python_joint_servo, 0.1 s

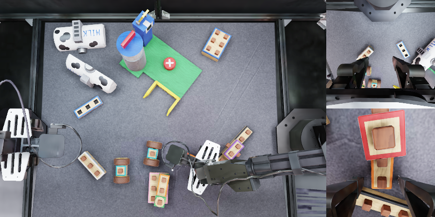R joints 14 11 27 -2 49 37, -80 -128 15, 0 1 -100, 92 -38 -1, 53. L joints -5 -37 36 1 89 -4, -7 304 206, 0 -4 -100, 100 0 0, 53. Camera 2 -9 844, 12 0 -99, 0 -100 0
right.servo_j([0.237, 0.186, 0.476, -0.036, 0.852, 0.645])
right.gripper.move(0.053)
left.servo_j([-0.085, -0.653, 0.622, 0.010, 1.561, -0.067])
left.gripper.move(0.053)

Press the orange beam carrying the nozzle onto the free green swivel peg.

right.servo_j([0.230, 0.196, 0.488, -0.043, 0.841, 0.654])
right.gripper.move(0.054)
left.servo_j([-0.090, -0.627, 0.629, 0.012, 1.557, -0.072])
left.gripper.move(0.054)
